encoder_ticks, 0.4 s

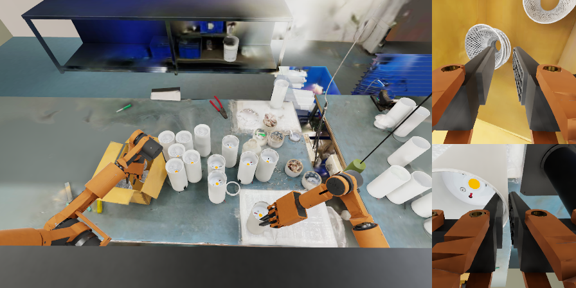R joints 110 -73 -106 -96 47 101 115, 299 -173 166, 0 42 -91, -100 0 0, 5. L joints -110 -93 123 -73 9 103 -30, 489 380 122, 0 36 -93, 0 -93 -36, 18. Torso joints 150. Base. Camera 58 1 943, 61 0 -79, 1 -100 0
3297,1223,837,954,2579,3193,3360,5,797,994,3452,1213,2154,3219,1705,18,150,0,0,2048

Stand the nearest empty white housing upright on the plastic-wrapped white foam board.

3297,1224,837,960,2583,3184,3354,0,797,994,3452,1213,2154,3219,1705,20,150,0,0,2048
